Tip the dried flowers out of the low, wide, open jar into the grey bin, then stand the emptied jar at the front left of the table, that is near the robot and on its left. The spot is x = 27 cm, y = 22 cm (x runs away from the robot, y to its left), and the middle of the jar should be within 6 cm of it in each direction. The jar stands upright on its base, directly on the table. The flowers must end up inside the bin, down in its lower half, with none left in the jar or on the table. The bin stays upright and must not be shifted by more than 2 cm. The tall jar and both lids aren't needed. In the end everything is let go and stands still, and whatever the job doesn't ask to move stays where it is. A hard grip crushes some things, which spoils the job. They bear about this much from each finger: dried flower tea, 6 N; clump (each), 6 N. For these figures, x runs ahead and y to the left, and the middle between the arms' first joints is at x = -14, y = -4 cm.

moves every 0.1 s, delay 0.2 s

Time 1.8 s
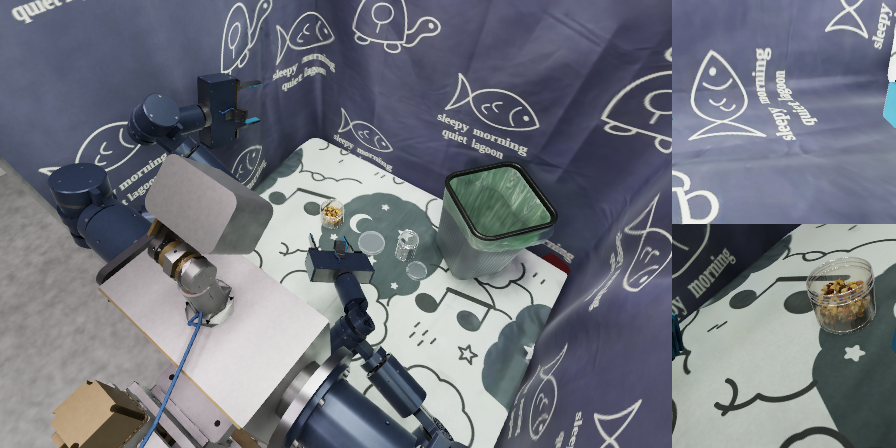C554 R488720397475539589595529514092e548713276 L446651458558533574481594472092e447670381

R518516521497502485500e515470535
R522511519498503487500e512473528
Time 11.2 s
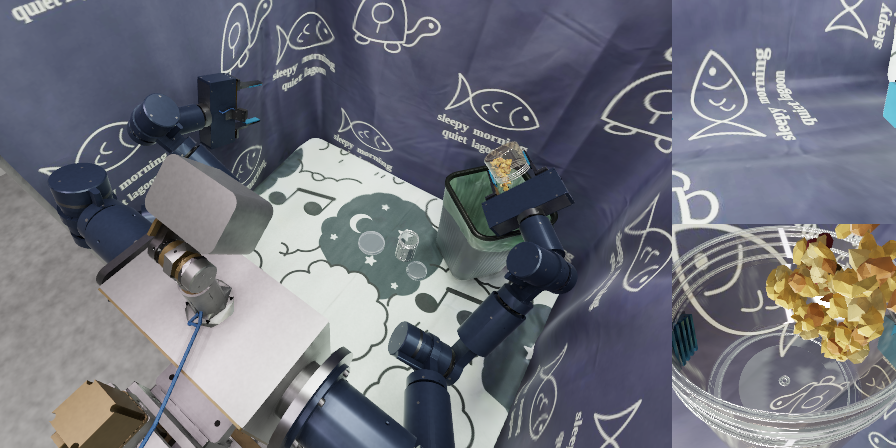C554 R598658408502508600424565496079e550695303 L446651458558533574481594472092e447670381

R500502499501499504500e498500501
hold
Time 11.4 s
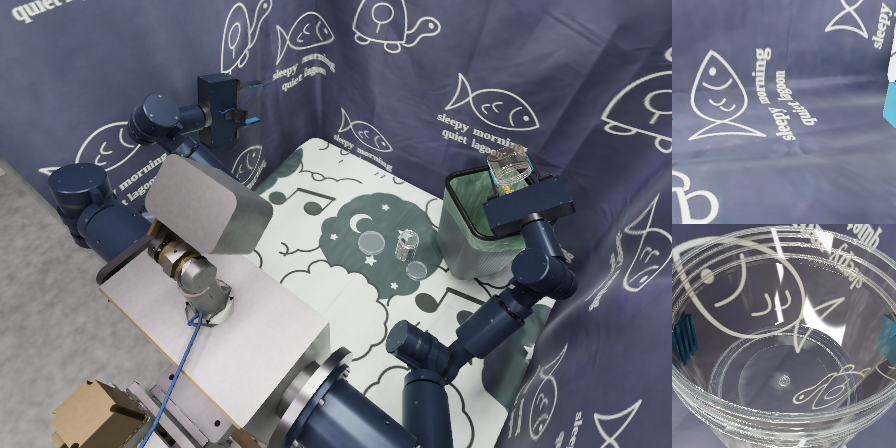C554 R599658407501504600416555499079e548696304 L446651458558533574481594472092e447670381

hold
hold
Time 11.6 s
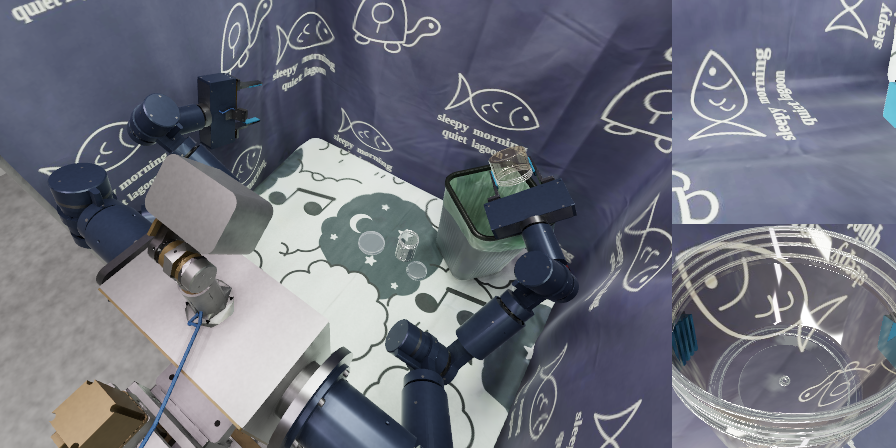C554 R600659407501503600416554499079e548696304 L446651458558533574481594472092e447670381

hold
hold
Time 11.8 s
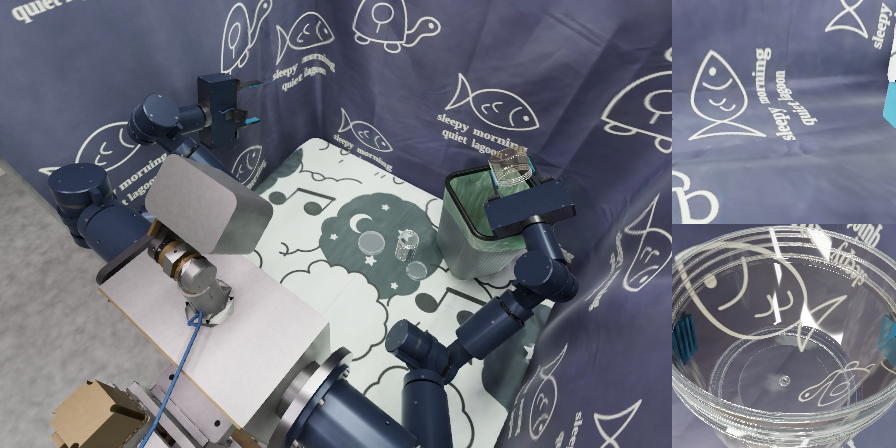C554 R599659407501503600416554499079e548696304 L446651458558533574481594472092e447670381

hold
R499500502e499500500
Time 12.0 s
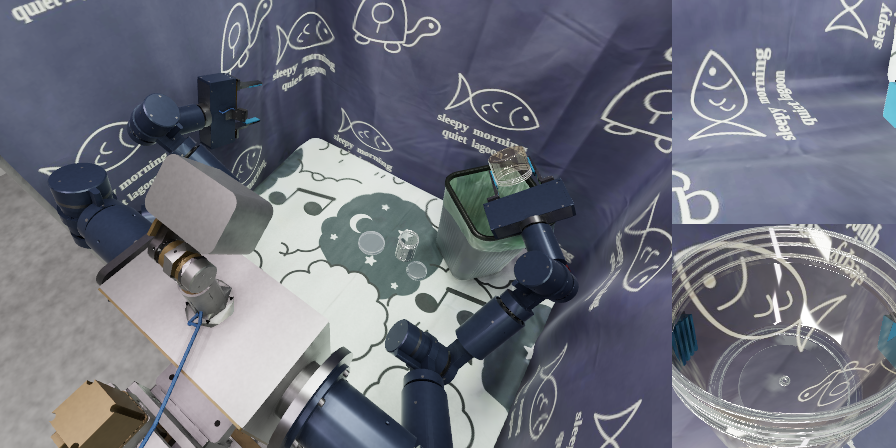C554 R599659407501503600416554499079e548696304 L446651458558533574481594472092e447670381

R495499505499500497500e500499500
R490499508498499494500e500499500
R486499512498499492500e500499500
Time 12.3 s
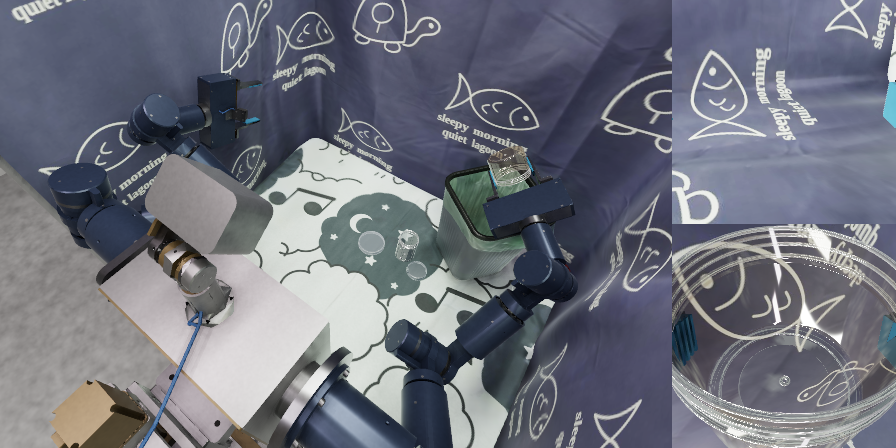C554 R599659407500504600416555498079e548695304 L446651458558533574481594472092e447670381

R480499516498498490500e500499500
R474500519497497487500e500498500
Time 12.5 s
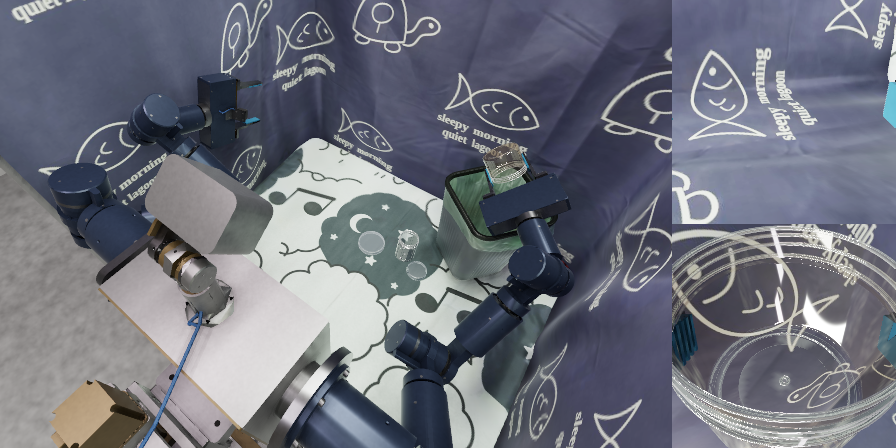C554 R595658410500505600420560496079e548695304 L446651458558533574481594472092e447670381

R470501521496497484500e500498500
R465502523496496482500e500498500
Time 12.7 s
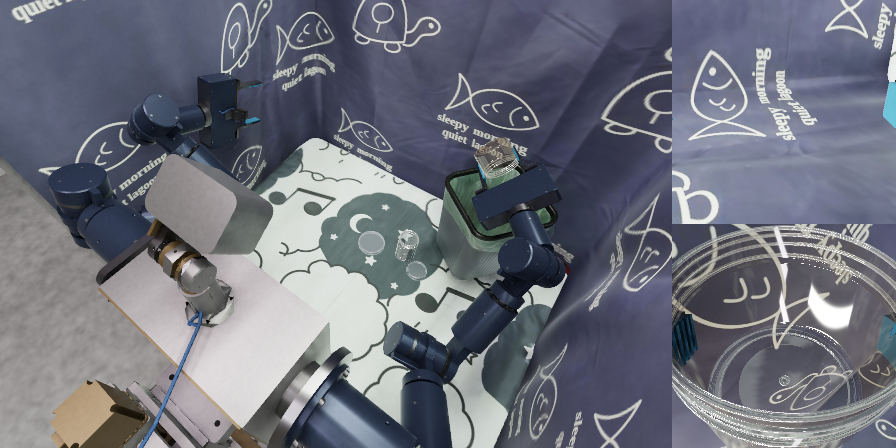C554 R590658414498508600427568493079e548695304 L446651458558534574481594472092e447670381

R461505524497496481500e499498500
R456508525497495479500e498498500
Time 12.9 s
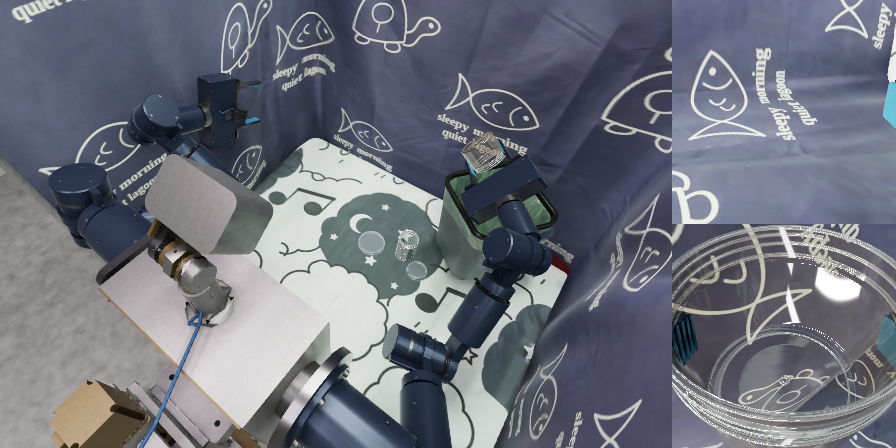C554 R584658418497511599434575490079e548694304 L446651458558534574481594472092e447670381

R452510525497495477500e498496501
R447513525497494475500e497496502
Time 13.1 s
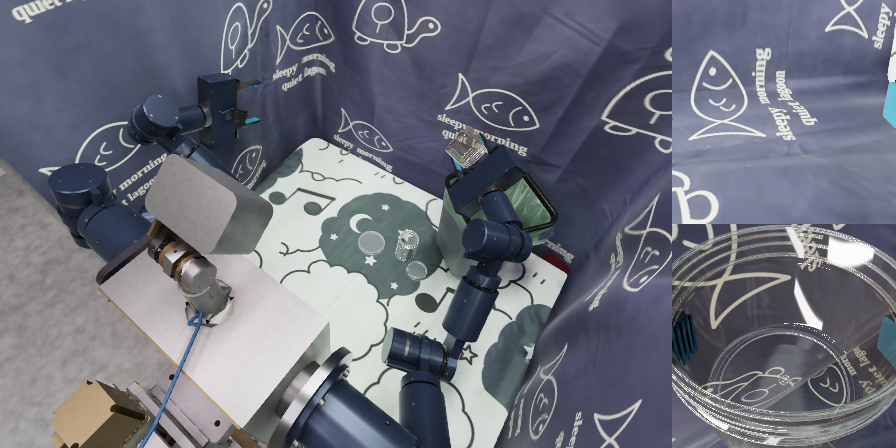C554 R572660425495515599451586485079e548694304 L446651458558534574481594472092e447670381

R445517523497493474500e497496502
R442520521498492473500e496496502
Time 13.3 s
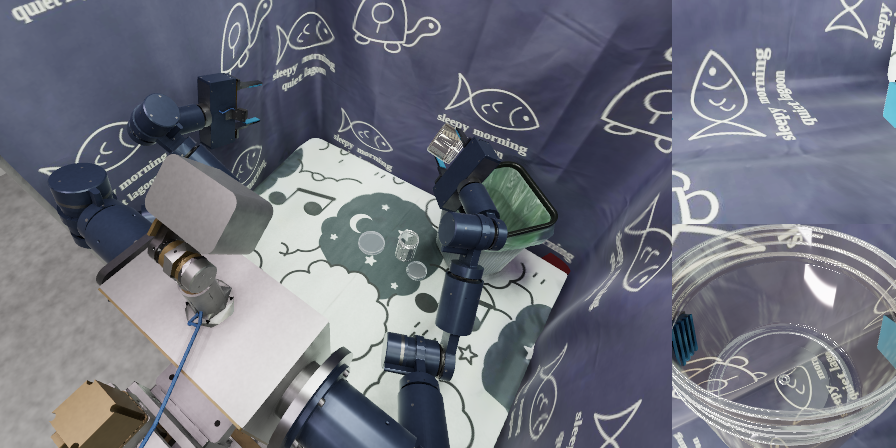C554 R561662431494518598469593481079e547693305 L446651458558534574481594472092e447670381

R439525518499491472500e495496502
R439528515499491472500e494497502
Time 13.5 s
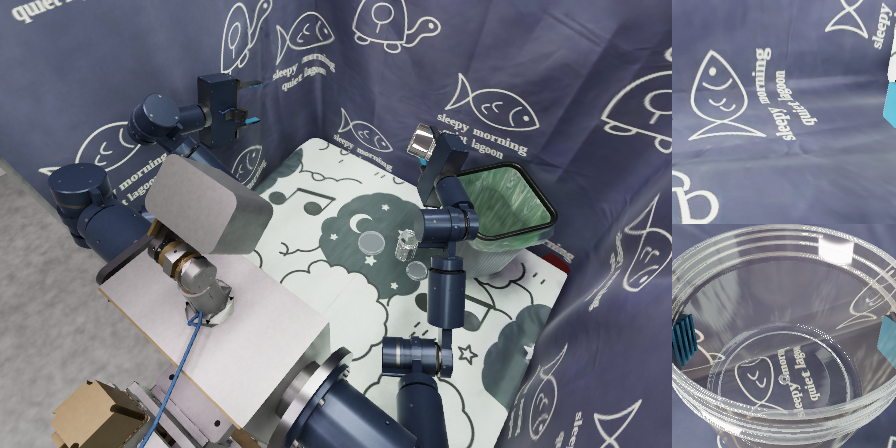C554 R548667436492522597490597478079e546692305 L446651458558534574481594472092e447670381

R438532512499490471500e493496503
R438535509501489470500e493497502
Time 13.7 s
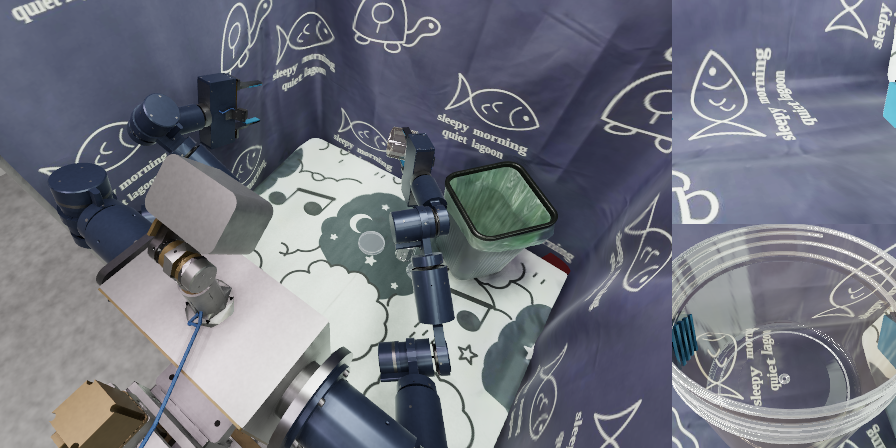C554 R535673439490525596513596477079e545691306 L446651458558534574481594472092e447670381

R439539505501488471500e492498502
R441542501501487471500e491498502
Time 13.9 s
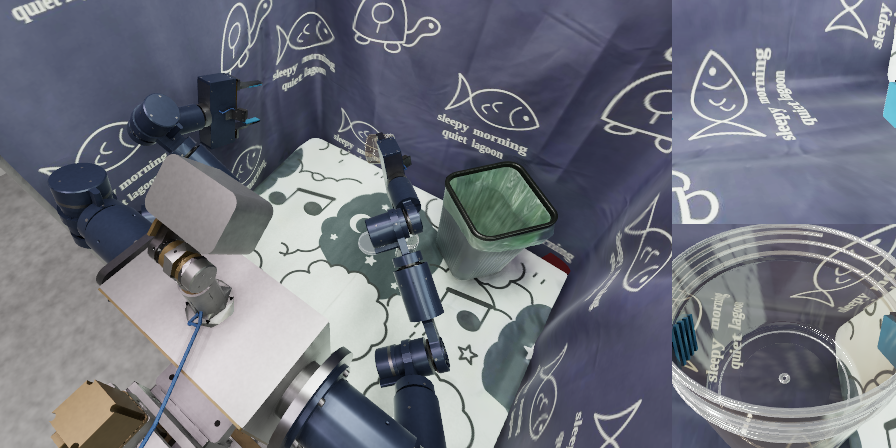C554 R521680442488527596536591479079e543690306 L446651458558534574481594472092e447670381

R444543498502486472500e491498501
R446546494502486473500e490499501
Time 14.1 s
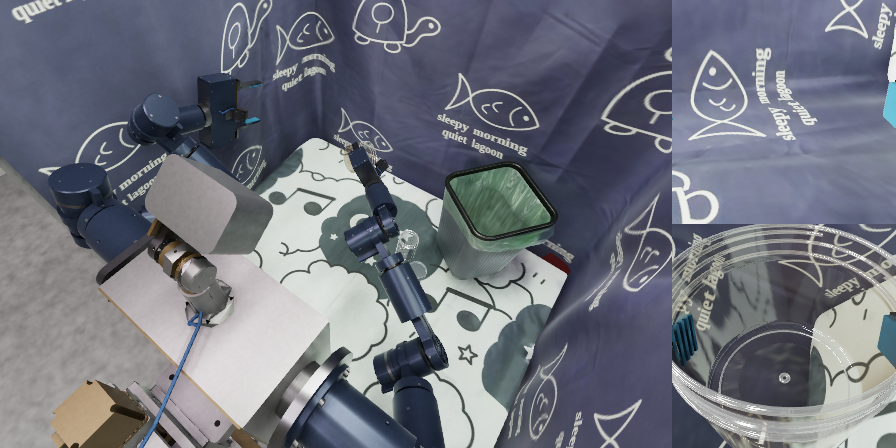C554 R511687442486529595552583482079e542690306 L446651458558534574481594472092e447670381

R450547491502486473500e490499501
R455548488502485474500e490500501
